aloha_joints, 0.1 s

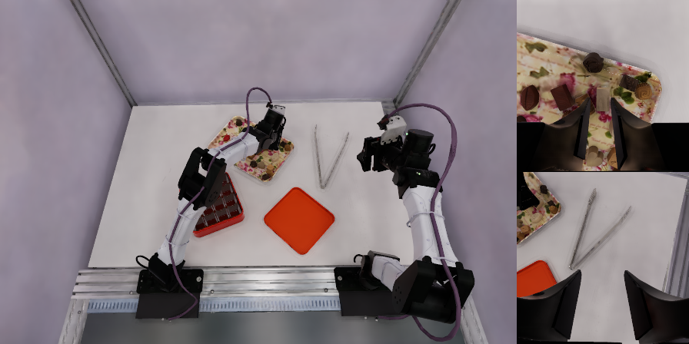R joints -13 63 52 -23 -24 -15, 331 -314 220, 83 23 -51, 26 -97 0, 61. L joints -36 139 112 -19 -12 -12, 510 -24 43, 67 -21 -72, -31 -95 0, 30. Camera -158 17 966, 50 1 -87, -1 -100 -2
[-0.624, 2.429, 1.953, -0.336, -0.218, -0.216, 0.31, -0.224, 1.093, 0.906, -0.409, -0.411, -0.254, 0.64]

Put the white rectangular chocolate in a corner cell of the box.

[-0.625, 2.455, 1.942, -0.284, -0.213, -0.232, 0.31, -0.224, 1.093, 0.906, -0.409, -0.410, -0.254, 0.62]
